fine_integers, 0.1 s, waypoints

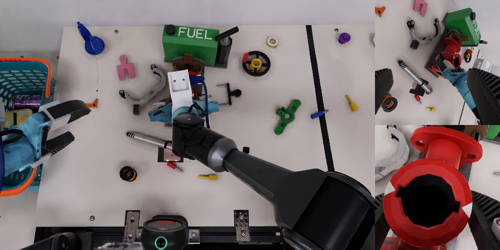R 368 2 51, 60 7 -79, 15 -99 2, 72. L 256 216 206, 60 -48 -64, 34 -58 74, 92. Camera 106 -15 709, 28 1 -96, 0 -100 -1
36824,227,5123,-29396,-2383,-10008,7178,25639,21563,20627,22147,7540,5892,9247

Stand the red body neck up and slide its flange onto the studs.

36834,-5,5027,-29460,-2393,-10011,3033,25693,21631,20650,22091,7519,5859,9400
